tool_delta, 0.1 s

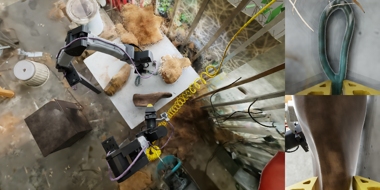R 44 852 92, -5 29 96, 7 96 -28, 31. L 21 898 337, 38 92 -4, -19 4 -98, 10. Camera 912, 0 98 19, 100 0 0

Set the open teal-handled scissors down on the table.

R500500500500500500469 L504512497496501507490
